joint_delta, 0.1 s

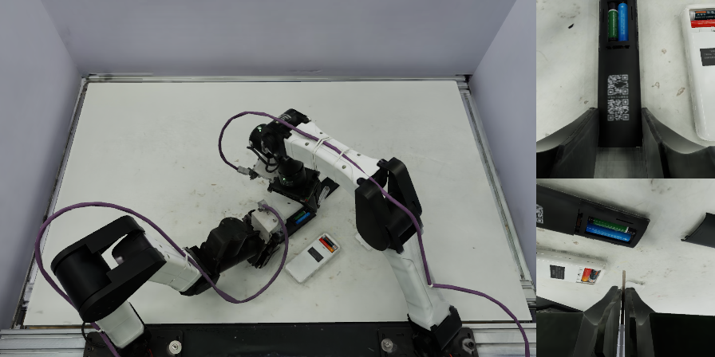R joints 41 133 117 -85 6 -19, 300 -78 71, -7 -19 -98, 87 -49 3, 2. L joints -51 95 22 47 1 0, 238 17 19, 56 -70 -45, -78 -62 0, 40. Camera -153 26 947, 51 0 -86, -1 -100 0

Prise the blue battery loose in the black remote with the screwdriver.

R506509497539519487498 L499507491458497500480
